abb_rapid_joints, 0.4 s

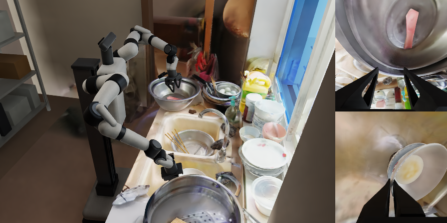R joints -18 90 -38 -109 -14 -1 -40, 391 -407 122, 25 4 -97, 95 17 26, 5. L joints -36 90 -28 -141 -69 -67 -29, 334 219 288, 22 -9 -97, 47 88 3, 59. Camera 444 -1289 1143, -9 82 -56, 99 11 0
T_ROB_R: MoveAbsJ [-18.5,89.9,-38.1,-109.2,-14.2,-1.1,-40.3], vmax, fine, tool0;
T_ROB_R: g_MoveTo 5.4;
T_ROB_L: MoveAbsJ [-36.3,90.1,-28.2,-141.2,-69.4,-66.8,-29.0], vmax, fine, tool0;
T_ROB_L: g_MoveTo 59.3;

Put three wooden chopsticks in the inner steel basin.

T_ROB_R: MoveAbsJ [-17.6,88.8,-37.7,-108.0,-15.1,-1.5,-39.9], vmax, fine, tool0;
T_ROB_R: g_MoveTo 18.3;
T_ROB_L: MoveAbsJ [-50.9,59.2,-44.0,-123.3,-49.1,-73.6,-61.5], vmax, fine, tool0;
T_ROB_L: g_MoveTo 61.0;
